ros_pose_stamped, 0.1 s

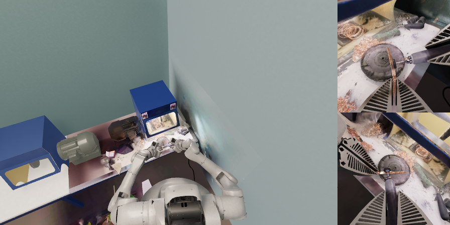R 567 5 74, 47 36 -81, 84 -47 27, 23. L 566 98 22, 54 -38 -75, -54 -84 4, 7. Camera -122 46 1322, 65 -2 -76, -6 -100 -2
right_pose: {position: {x: 0.5670, y: 0.0053, z: 0.0736}, orientation: {x: -0.801, y: -0.513, z: -0.308, w: 0.027}}
right_gripper: {position: 0.0234}
left_pose: {position: {x: 0.5665, y: 0.0983, z: 0.0218}, orientation: {x: 0.901, y: -0.254, z: 0.331, w: 0.118}}
left_gripper: {position: 0.0072}

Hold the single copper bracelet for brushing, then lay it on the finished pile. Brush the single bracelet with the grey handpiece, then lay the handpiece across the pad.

right_pose: {position: {x: 0.5692, y: 0.0059, z: 0.0695}, orientation: {x: -0.800, y: -0.514, z: -0.308, w: 0.026}}
right_gripper: {position: 0.0000}
left_pose: {position: {x: 0.5663, y: 0.0979, z: 0.0218}, orientation: {x: 0.901, y: -0.254, z: 0.331, w: 0.118}}
left_gripper: {position: 0.0000}
